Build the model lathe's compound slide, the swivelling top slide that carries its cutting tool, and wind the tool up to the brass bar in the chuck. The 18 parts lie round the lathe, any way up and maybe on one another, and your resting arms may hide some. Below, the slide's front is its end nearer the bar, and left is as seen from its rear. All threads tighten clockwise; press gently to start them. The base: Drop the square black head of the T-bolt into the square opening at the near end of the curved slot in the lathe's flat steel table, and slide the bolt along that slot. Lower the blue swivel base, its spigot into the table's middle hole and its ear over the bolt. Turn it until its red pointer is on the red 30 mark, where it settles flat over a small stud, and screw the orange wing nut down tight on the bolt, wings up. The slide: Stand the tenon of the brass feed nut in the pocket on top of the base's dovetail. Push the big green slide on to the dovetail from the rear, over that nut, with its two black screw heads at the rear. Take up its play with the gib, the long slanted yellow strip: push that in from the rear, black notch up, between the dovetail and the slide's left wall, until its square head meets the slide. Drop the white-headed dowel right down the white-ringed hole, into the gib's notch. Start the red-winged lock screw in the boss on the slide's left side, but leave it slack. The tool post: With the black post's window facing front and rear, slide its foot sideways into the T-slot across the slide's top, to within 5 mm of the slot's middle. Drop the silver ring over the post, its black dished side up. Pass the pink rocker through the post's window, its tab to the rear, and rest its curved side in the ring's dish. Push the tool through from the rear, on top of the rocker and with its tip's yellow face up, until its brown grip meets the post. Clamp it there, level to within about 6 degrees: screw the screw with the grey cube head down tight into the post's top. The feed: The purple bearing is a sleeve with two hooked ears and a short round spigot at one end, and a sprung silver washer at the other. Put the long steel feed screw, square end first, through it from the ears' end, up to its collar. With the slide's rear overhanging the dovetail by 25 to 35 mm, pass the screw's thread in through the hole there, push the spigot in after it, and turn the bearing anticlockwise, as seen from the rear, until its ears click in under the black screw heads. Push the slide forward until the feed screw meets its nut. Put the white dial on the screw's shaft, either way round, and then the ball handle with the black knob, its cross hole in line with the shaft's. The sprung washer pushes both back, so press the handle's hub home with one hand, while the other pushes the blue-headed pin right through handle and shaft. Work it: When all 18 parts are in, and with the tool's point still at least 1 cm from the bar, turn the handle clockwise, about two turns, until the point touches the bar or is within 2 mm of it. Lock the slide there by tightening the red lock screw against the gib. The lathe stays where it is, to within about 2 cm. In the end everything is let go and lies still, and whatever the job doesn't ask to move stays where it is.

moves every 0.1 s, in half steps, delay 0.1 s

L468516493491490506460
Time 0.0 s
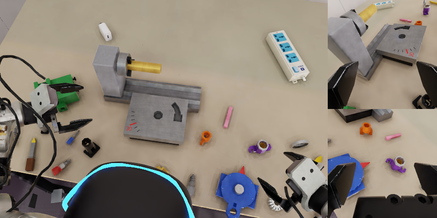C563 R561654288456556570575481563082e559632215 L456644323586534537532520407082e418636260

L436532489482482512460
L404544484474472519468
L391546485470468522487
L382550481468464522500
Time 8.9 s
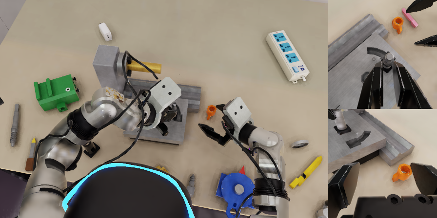C563 R529664325435545562569501572071e548640251 L508655323554574540561499420013e447631290

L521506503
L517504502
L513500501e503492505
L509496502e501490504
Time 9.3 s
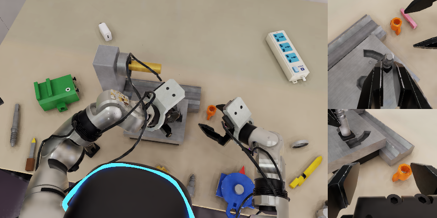C563 R529664325435545562569501572071e548640251 L509657324554574541560500420013e449632290

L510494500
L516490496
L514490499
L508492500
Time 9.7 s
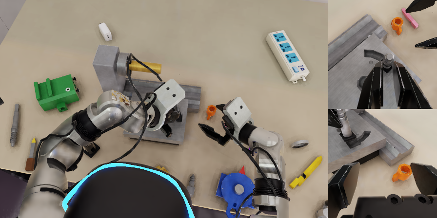C563 R529664325435545562569501572071e548640251 L510657324554574541561500420013e448631290

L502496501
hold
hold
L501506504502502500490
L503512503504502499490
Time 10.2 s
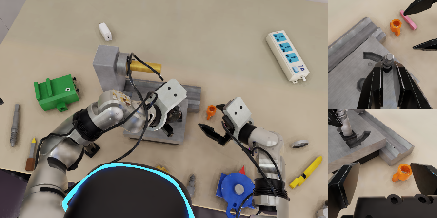C563 R529664325435545562569501572071e548640251 L510656324554573541560500420013e448631290

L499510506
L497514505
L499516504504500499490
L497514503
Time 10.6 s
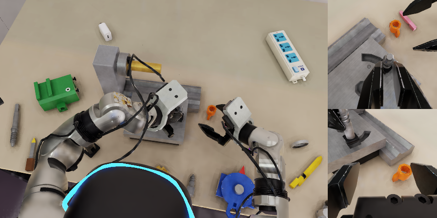C563 R529664325435545562569501572071e548640251 L511658324555572542559501419013e448631290

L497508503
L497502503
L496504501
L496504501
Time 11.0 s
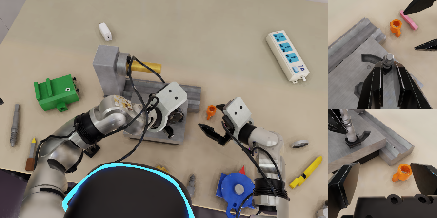C563 R529664325435545562569501572071e548640251 L511659324556571542559502419013e448632289

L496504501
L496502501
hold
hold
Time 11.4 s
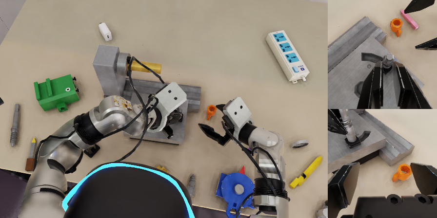C563 R529664325435545562569501572071e548640251 L511659324556571542559502419013e448632289

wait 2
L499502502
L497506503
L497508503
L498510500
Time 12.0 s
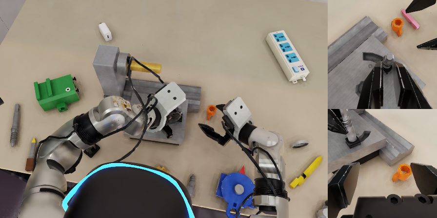C563 R529664325435545562569501572071e548640251 L510660325555571543559502419013e447632289

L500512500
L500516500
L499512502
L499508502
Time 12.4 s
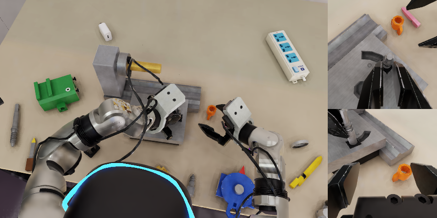C563 R529664325435545562569501572071e548640251 L510661325556571542559502419013e447633289

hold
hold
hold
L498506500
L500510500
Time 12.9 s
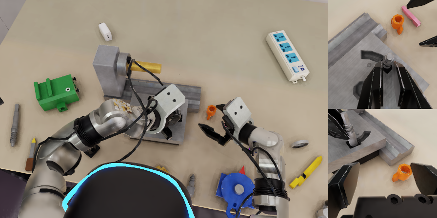C563 R529664325435545562569501572071e548640251 L510662325556571542559502419013e447633288

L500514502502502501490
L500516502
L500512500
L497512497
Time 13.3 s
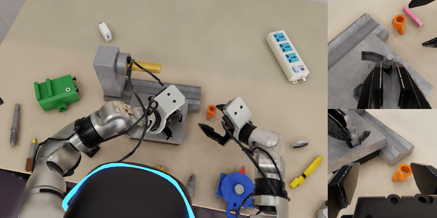C563 R529664325435545562569501572071e548640251 L511663326556570544559503419014e447633288

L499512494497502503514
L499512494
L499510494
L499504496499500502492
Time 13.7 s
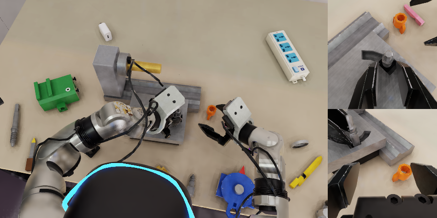C563 R529664325435545562569501572071e548640251 L510664325556571543558504419025e446633288

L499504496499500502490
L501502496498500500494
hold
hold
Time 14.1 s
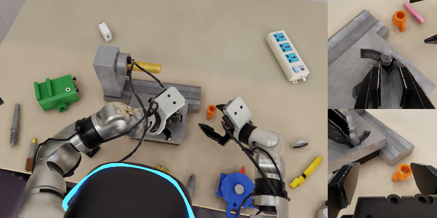C563 R529664325435545562569501572071e548640251 L510665325555572543558504419017e447634288

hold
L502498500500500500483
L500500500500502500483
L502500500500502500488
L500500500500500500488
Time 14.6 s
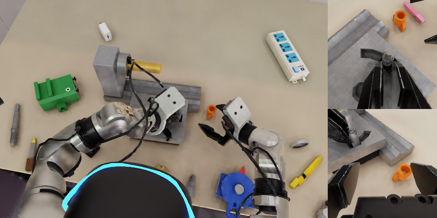C563 R529664325435545562569501572071e548640251 L510665325555572543558504419013e447634288

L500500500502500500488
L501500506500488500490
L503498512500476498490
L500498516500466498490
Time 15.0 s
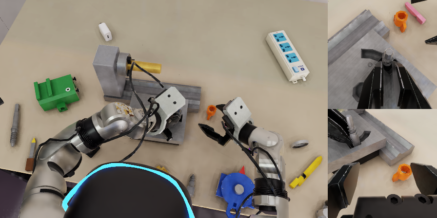C563 R529664325435545562569501572071e548640251 L510665326553572545561505421013e448634288

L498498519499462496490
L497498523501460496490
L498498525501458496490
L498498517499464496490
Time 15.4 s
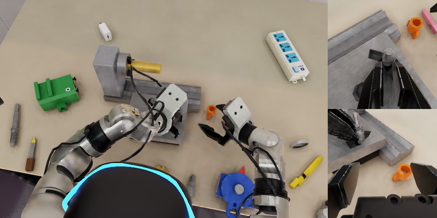C563 R529664325435545562569501572071e548640251 L510665329543571556576505436013e452638286

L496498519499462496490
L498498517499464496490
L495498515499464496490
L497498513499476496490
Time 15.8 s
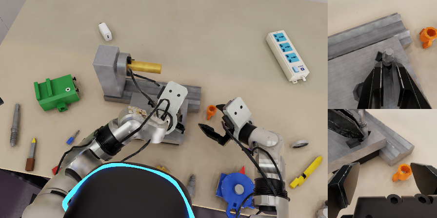C563 R529664325435545562569501572071e548640251 L509665331530571564588505453013e457640285

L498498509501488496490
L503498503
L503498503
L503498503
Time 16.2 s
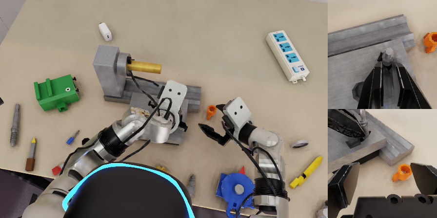C563 R529664325435545562569501572071e548640251 L509665332526571565591504459013e459641284

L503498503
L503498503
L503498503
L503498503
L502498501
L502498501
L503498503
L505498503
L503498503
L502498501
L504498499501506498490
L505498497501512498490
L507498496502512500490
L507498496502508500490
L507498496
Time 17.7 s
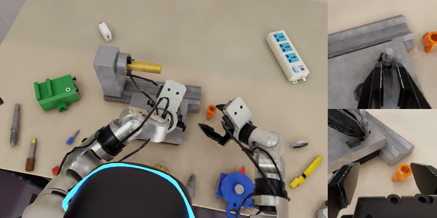C563 R529664325435545562569501572071e548640251 L508665332529571564590503457013e457640285

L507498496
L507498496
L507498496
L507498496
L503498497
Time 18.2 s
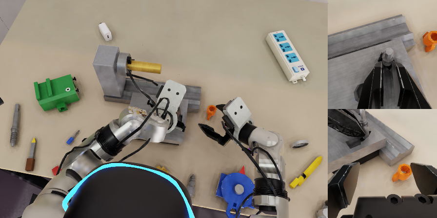C563 R529664325435545562569501572071e548640251 L508665332529571564590504456013e457640285

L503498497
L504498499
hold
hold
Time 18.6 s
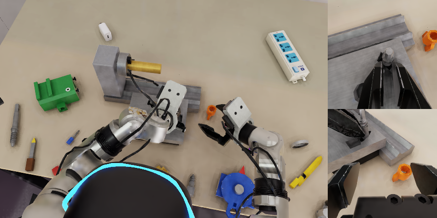C563 R529664325435545562569501572071e548640251 L509665332529571564589504455013e457640285

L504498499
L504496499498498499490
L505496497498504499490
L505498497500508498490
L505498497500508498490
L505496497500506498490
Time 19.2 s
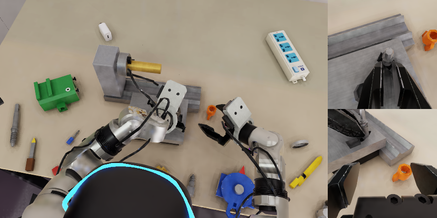C563 R529664325435545562569501572071e548640251 L508665332530571564589504454013e457640285

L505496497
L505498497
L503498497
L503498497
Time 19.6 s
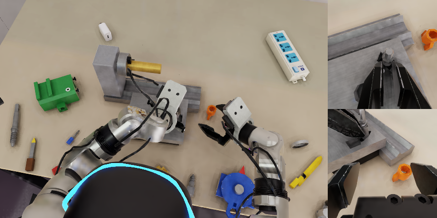C563 R529664325435545562569501572071e548640251 L509665332531571563588504453013e457640285

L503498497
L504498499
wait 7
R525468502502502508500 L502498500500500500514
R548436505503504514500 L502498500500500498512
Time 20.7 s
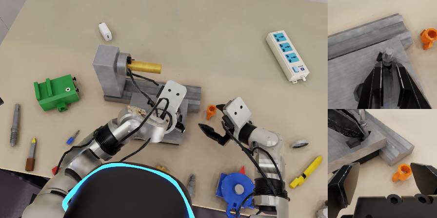C563 R529663325435545561569501572071e549639252 L509665332532571563588503452014e457640285

R562420508504506518500 L492480483500500500509
R555422507505506519500 L474466469
R534452504503504514500 L481460447499514504540
R516478500502502508500 L491466436499530506540
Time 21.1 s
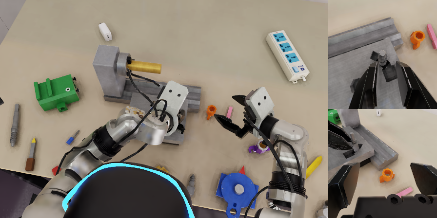C563 R538652327434539564571504570071e552634253 L510659327536570562586500449031e457640285

R502494500 L508482432500550508540
R502494500 L521496431500560508524
R502494500 L529510431500566508512
R502492501 L531522431500568508500
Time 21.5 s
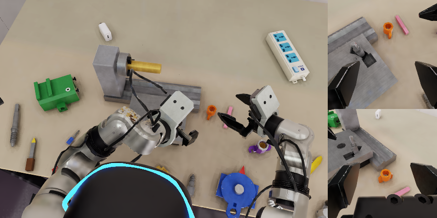C563 R539651327434538564571505570071e552633254 L515654314554570547566499425079e455639286

R500494500 L528530436500568508500
R500496500 L525534443502566510500e485474516
L524538445504564509500e484464520
L528544444504564507500
